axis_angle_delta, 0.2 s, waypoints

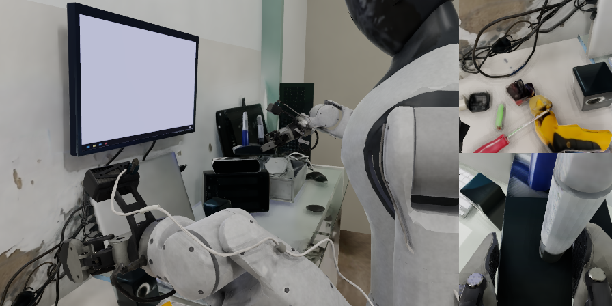R 439 -395 244, 78 46 -42, 50 -87 0, 58. L 459 342 219, 93 -27 -26, -27 -96 1, 120. Camera 73 728 477, 39 -90 -21, -92 -40 0

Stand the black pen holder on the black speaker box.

right position: 2.6 -2.6 -0.2; rotation: 0.02 -0.02 1.00 1.0; gripper: 4.1
